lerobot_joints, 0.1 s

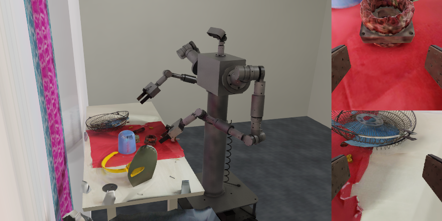R joints 61 -105 -68 -133 31 55 -11, 372 -436 164, 78 1 -63, 3 -100 1, 78. L joints 83 108 -33 -101 32 61 -49, 357 24 48, 67 -38 -64, -50 -87 -1, 78. Camera 940 1674 876, -32 -88 -34, -94 34 0
{"right_j1.pos": 61.4, "right_j2.pos": -104.6, "right_j3.pos": -68.4, "right_j4.pos": -133.3, "right_j5.pos": 31.5, "right_j6.pos": 55.3, "right_j7.pos": -11.0, "right_grip.pos": 100, "left_j1.pos": 83.5, "left_j2.pos": 107.6, "left_j3.pos": -32.8, "left_j4.pos": -101.1, "left_j5.pos": 32.1, "left_j6.pos": 60.5, "left_j7.pos": -49.5, "left_grip.pos": 100}

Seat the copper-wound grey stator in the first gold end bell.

{"right_j1.pos": 61.0, "right_j2.pos": -104.6, "right_j3.pos": -68.8, "right_j4.pos": -133.0, "right_j5.pos": 31.6, "right_j6.pos": 54.6, "right_j7.pos": -11.2, "right_grip.pos": 100, "left_j1.pos": 82.7, "left_j2.pos": 108.0, "left_j3.pos": -33.3, "left_j4.pos": -100.3, "left_j5.pos": 31.4, "left_j6.pos": 60.2, "left_j7.pos": -49.5, "left_grip.pos": 100}
